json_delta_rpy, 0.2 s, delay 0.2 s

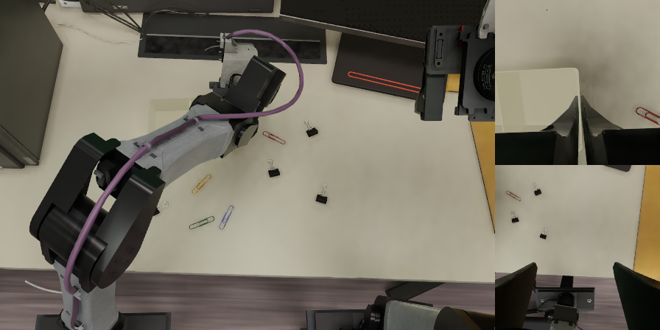R 272 -266 327, 55 0 -84, 1 -100 0, 87. L 399 18 38, 65 8 -75, 2 -100 -9, 2. Camera 2 11 818, 35 -3 -93, -2 -100 3

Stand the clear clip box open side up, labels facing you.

{"right": {"position": {"x": 0.1, "y": 0.5, "z": 0.0}, "rotation": {"roll": -0.1, "pitch": 0.0, "yaw": 0.2}}, "left": {"position": {"x": -0.4, "y": 0.4, "z": -0.5}, "rotation": {"roll": 0.1, "pitch": -0.1, "yaw": 0.0}, "grip": 0.00}}
